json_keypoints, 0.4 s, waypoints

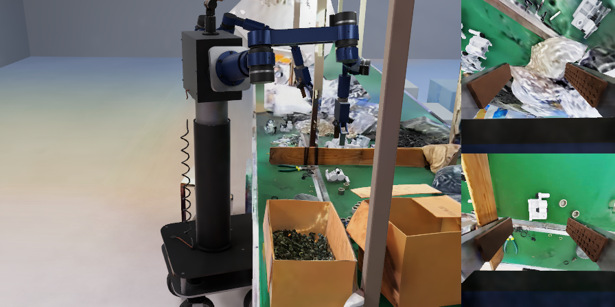R 470 -185 182, 1 4 -100, -21 -98 -5, 75. L 613 435 216, 32 -2 -95, -18 98 -8, 74. Base. Camera -530 -1981 860, 26 90 -34, 96 -28 0
{"right": {"points": [468.5, -190.7, 301.8, 480.0, -139.1, 184.1, 460.4, -231.8, 179.8]}, "left": {"points": [574.7, 436.6, 329.8, 605.2, 480.8, 212.7, 621.7, 388.6, 219.8]}, "base": [0.0, 0.0, 0.000]}

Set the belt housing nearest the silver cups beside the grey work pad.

{"right": {"points": [469.1, -179.8, 189.9, 479.6, -127.6, 72.2, 460.8, -221.0, 67.7]}, "left": {"points": [574.6, 436.6, 329.8, 605.0, 481.5, 212.6, 621.8, 387.9, 219.9]}, "base": [0.0, 0.0, -0.001]}
